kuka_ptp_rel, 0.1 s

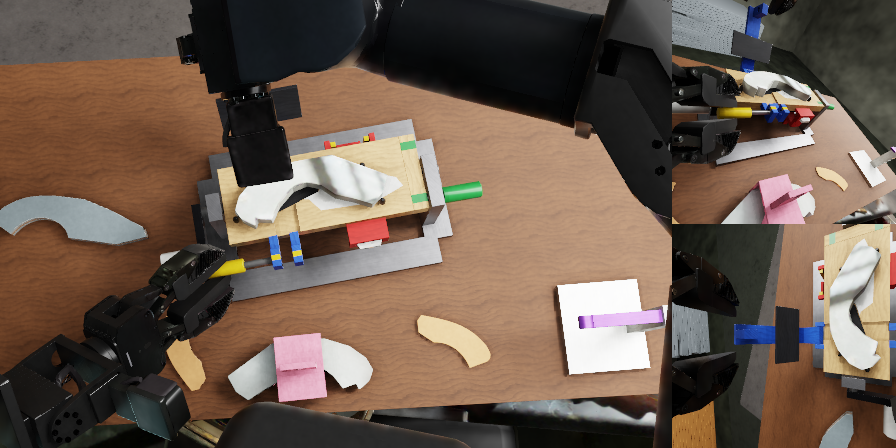R joints -110 -9 108 -79 14 -22 65, 529 74 450, 37 4 -93, -13 99 -1, 49. L joints 73 87 25 -147 -1 15 4, 303 125 346, 56 -64 -52, -73 -10 -67, 15. Camera 163 0 1266, 20 -1 -98, -6 -100 0

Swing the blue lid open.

R: PTP_REL {A1 -0.28, A2 -1.71, A3 -2.26, A4 -2.87, A5 -0.33, A6 0.66, A7 2.96}
R: GRIP(49.8)
L: GRIP(10.7)
